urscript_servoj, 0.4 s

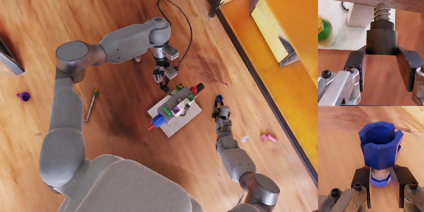R joints -27 65 -69 44 71 27 6, 565 -121 24, 77 39 -50, 46 -89 1, 21. L joints -3 -57 57 -59 -14 4 83, 447 147 223, -39 -30 -87, -90 35 28, 32. Camera 122 3 1427, 19 10 -98, 46 -89 0
servoj([-0.4732, 1.1376, -1.1982, 0.7737, 1.2345, 0.4692, 0.1034]) # right
rq_move(201) # right
servoj([-0.0463, -0.9863, 0.9983, -1.0358, -0.2504, 0.0726, 1.4566]) # left
rq_move(174) # left

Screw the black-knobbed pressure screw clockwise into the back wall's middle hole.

rq_move(255) # right
servoj([-0.1014, -0.9784, 1.1145, -1.0672, -0.3473, 0.0831, 1.3931]) # left
rq_move(255) # left
